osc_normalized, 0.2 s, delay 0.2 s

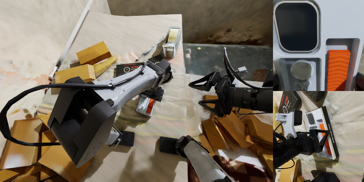R 209 -168 212, 30 59 -75, -44 -61 -66, 98. L 239 8 44, 1 -1 -100, -22 -98 0, 86. Camera 64 19 565, 35 12 -93, 13 -99 -8

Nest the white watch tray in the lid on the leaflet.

[0.000, 0.000, 0.000, 0.000, 0.000, 0.000, -1.00, 0.007, 0.001, 0.000, 0.000, 0.000, 0.000, -1.00]
